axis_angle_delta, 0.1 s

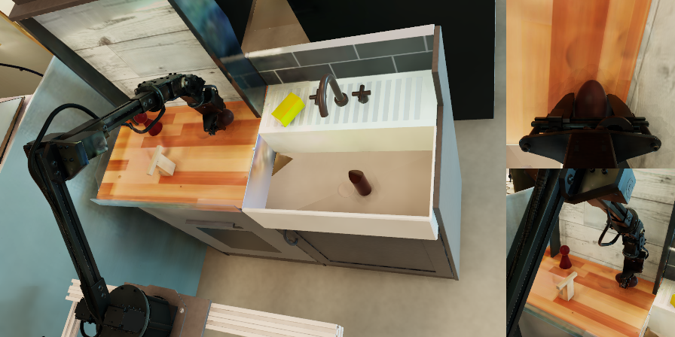R 423 17 122, 15 3 -99, 97 18 16, 39. Camera 21 -500 792, 34 49 -80, 23 -87 -43

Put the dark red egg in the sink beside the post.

position: -0.1 -0.5 3.2; rotation: -0.02 -0.71 -0.70 1.9; gripper: 0.0
